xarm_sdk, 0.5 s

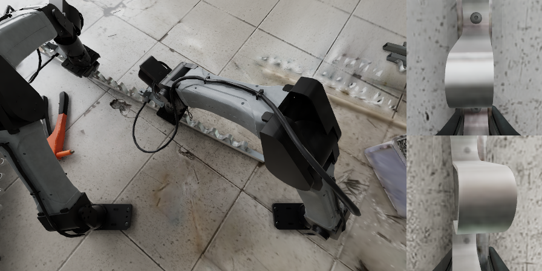R 324 101 23, 15 26 -95, 88 -48 1, 23. L 492 419 26, 11 28 -95, 88 -47 -4, 19. Camera 79 -11 547, 30 1 -95, 0 -100 -1
right.set_servo_cartesian([323.5, 100.8, 22.7, 179.5, -17.4, 61.4])
right.set_gripper_position(195)
left.set_servo_cartesian([492.1, 418.6, 25.8, -177.8, -17.7, 61.6])
left.set_gripper_position(166)

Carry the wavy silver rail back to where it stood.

right.set_servo_cartesian([323.6, 103.2, 26.1, 180.2, -17.5, 60.7])
right.set_gripper_position(848)
left.set_servo_cartesian([506.8, 417.0, 25.5, -180.1, -18.1, 59.9])
left.set_gripper_position(842)
